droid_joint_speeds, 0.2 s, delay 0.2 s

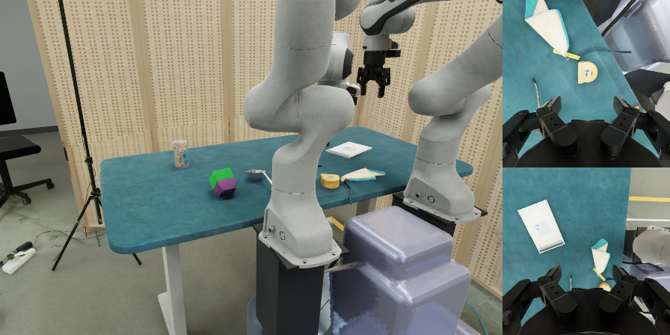R joints 0 -39 0 -154 -1 111 44, 317 -255 285, -6 -1 -100, -100 -2 6, 85. L joints -29 -31 -23 -167 -16 137 40, 218 6 168, 2 1 -100, -84 54 -1, 85. Camera -679 653 500, 86 -36 -37, -39 -92 0

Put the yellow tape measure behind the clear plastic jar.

[0.00, 0.00, 0.00, 0.00, 0.00, 0.00, 0.00, 0.00, 0.02, 0.37, -0.07, 0.00, 0.09, 0.36, 0.05, 0.00]
